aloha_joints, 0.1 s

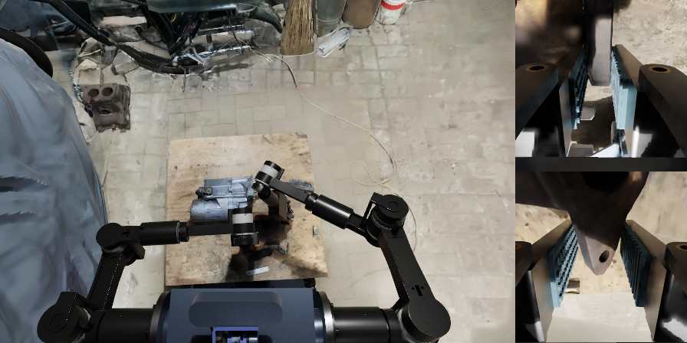R joints -20 95 -52 64 97 -28, 383 -161 54, -3 -35 -94, 100 -6 -1, 29. L joints 16 92 -84 118 -90 -91, 288 17 100, 20 3 -98, -8 100 1, 15. Camera 68 -48 1346, 37 1 -93, -1 -100 -2
[0.286, 1.611, -1.471, 2.059, -1.569, -1.597, 0.18, -0.351, 1.653, -0.912, 1.112, 1.701, -0.487, 0.34]

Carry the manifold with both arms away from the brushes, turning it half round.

[0.256, 1.597, -1.495, 2.036, -1.567, -1.600, 0.00, -0.330, 1.647, -0.926, 1.132, 1.718, -0.469, 0.00]
